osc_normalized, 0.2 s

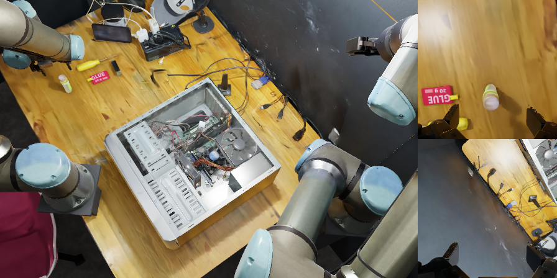R 256 -349 623, 49 0 -87, 0 100 0, 88. L 456 597 142, 0 0 -100, -40 91 0, 87. Camera -298 -14 1329, 40 2 -92, 7 -100 1

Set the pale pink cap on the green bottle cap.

[0.000, 0.000, 0.000, 0.000, 0.000, 0.000, -1.00, 0.002, 0.001, 0.009, 0.000, 0.000, 0.000, -1.00]
